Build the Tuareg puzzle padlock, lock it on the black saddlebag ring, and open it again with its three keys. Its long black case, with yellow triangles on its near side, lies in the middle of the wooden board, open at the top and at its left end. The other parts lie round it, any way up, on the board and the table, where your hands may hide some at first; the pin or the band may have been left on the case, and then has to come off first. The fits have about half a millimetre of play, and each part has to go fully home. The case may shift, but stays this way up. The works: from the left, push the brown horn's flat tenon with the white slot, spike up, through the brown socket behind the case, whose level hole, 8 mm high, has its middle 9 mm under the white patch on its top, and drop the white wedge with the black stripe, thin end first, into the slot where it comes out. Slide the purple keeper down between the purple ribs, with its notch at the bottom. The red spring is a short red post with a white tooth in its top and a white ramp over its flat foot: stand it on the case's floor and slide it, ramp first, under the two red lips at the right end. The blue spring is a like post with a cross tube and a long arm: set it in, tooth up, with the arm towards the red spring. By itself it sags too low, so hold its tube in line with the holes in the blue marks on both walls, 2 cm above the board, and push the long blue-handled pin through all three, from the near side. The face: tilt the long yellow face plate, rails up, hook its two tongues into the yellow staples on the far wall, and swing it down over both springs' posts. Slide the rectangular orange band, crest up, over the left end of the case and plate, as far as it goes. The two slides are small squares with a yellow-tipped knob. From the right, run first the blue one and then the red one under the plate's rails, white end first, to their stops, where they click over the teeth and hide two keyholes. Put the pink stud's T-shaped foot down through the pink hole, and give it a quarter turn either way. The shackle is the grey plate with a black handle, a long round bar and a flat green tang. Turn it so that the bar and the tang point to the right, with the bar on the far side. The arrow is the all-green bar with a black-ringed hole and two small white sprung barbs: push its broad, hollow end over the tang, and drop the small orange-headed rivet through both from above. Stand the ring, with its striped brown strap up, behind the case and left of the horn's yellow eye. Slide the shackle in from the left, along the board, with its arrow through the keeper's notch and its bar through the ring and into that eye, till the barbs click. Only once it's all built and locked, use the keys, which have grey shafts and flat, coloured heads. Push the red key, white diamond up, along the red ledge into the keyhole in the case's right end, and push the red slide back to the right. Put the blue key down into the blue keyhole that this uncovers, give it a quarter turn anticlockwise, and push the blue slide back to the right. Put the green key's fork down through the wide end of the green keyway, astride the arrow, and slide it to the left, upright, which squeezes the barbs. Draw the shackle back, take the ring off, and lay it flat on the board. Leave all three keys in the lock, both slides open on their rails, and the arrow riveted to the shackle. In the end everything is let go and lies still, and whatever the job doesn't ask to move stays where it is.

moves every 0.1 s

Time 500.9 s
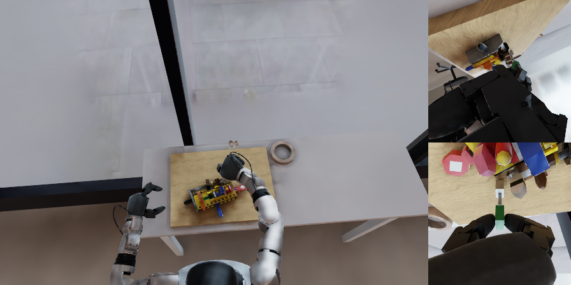C561 R514768367513584553402502521011e539726303 L447756331587538531487458590054e424745256

hold
R500488500
R499475500
R497478500
R492487499
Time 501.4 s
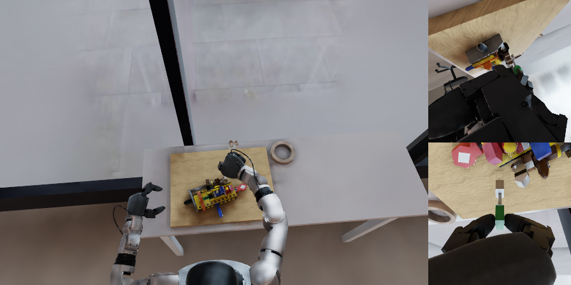C561 R515763366514584552402504521011e542724302 L447756331587538531487458590054e424745256

R494494500
R497494502
R499495502
R498495502
R498495502
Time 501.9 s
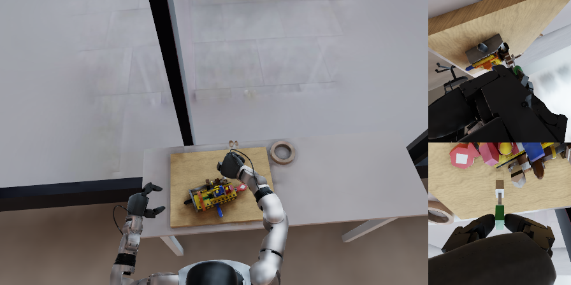C561 R514763366513584552402503520011e542724302 L447756331587538531487458590054e424745256

R499497502
R500498501
hold
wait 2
R496482496499501499493
R491464492498501499493
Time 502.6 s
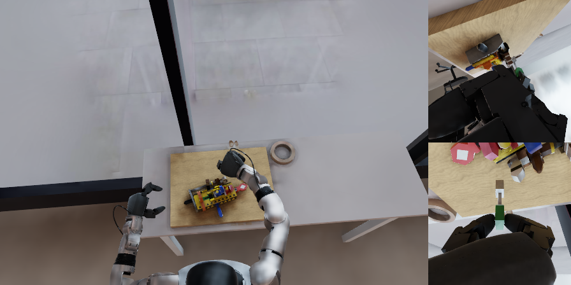C561 R514758366514584552402503522011e543722302 L447756331587538531487458590054e424745256

R481456483496501498493
R473459477494500498493
R469466471492501497493
R467470469491502496493
R468478469491503495493
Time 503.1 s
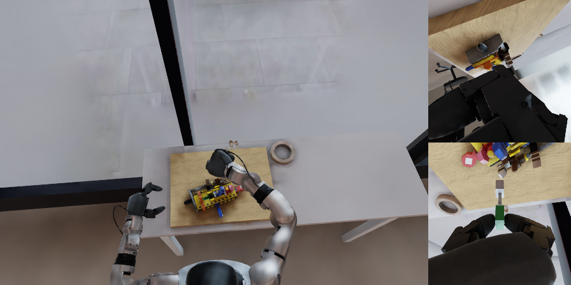C561 R503742356521588544404511524011e546714302 L447756331587538531487458590054e424745256

R472485472492503496493
R476491476493502497493
R485495485496502498493
R490502491497501499493
R493509493
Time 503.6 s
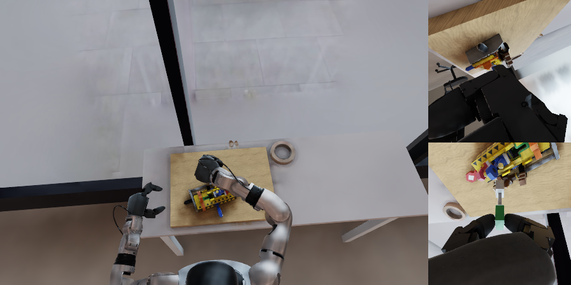C561 R495739348525590536405517525011e543712303 L447756331587538531487458590054e424745256

R493511494498501499493
R495512494
R496511496
R497510496
R497510496499501498493
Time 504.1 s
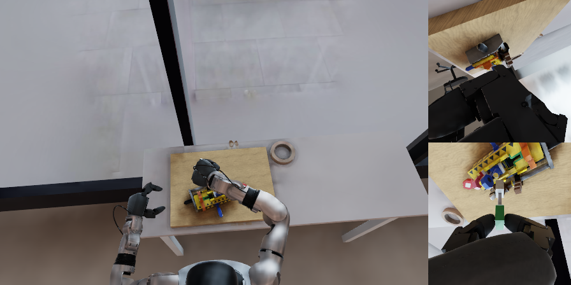C561 R492743346526590534405518526011e542714304 L447756331587538531487458590054e424745256

R497510496
R497509497
R499507498
R500504499
R501503499
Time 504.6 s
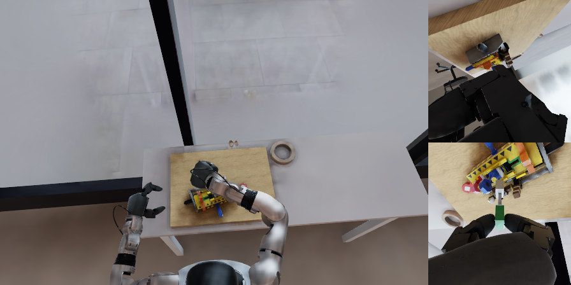C561 R491744345527590533405519526011e541715304 L447756331587538531487458590054e424745256

R501503499
R501503499
R501503499
R501502500
hold
hold
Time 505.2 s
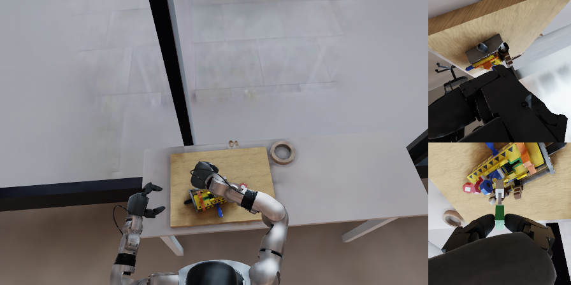C561 R492745345528590533405519526011e541716304 L447756331587538531487458590054e424745256

hold
R499502498501493502493
R499503496503486504493
R499504494505482505493
R498504493506481506493
R497504493506480506493
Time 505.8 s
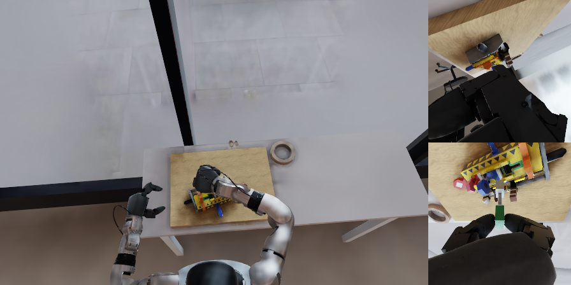C561 R492747343514589543401512508011e546717302 L447756331587538531487458590054e424745256

R497504493506480506493
R497505493506480506493
R498506492505480506493
R499507493505480505493
R500508493505481505493
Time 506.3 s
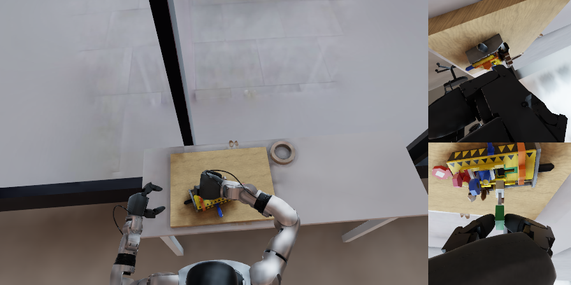C561 R491749340491585552402503478011e550718300 L447756331587538531487458590055e424745256

R501506496503488503493
R501506498501494502493
R500507499500497501493
R500509499500497501493
R500509498500496501493
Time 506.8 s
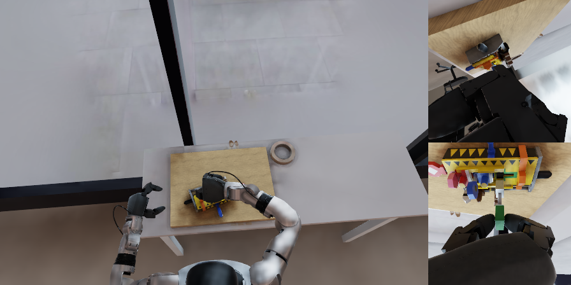C561 R491752340484583553405502469011e551719300 L447756331587538531487458590055e424745256

R500508499500497502493
R500505499
R500503499
hold
hold
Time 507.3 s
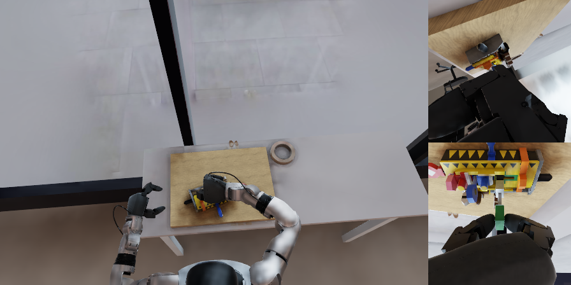C561 R492754340483583553406501467011e551720299 L447756331587538531487458590055e424745256

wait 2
R500503500
R500506500
R500505500
R500503500
hold
